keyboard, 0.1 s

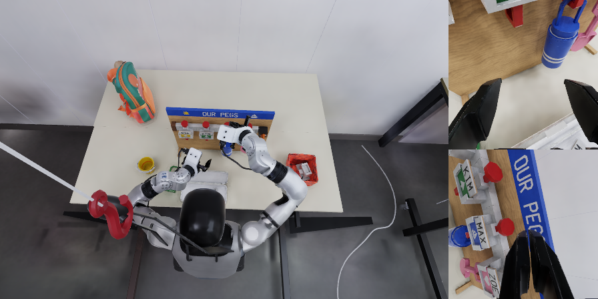R 32 748 489, -42 47 78, 24 -77 59, 0. L -82 918 437, 41 49 77, 87 3 -49, 65. Camera 1069, 1 89 46, 100 -1 0

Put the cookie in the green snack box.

L> a14 r3 s5 k1 e1 j1
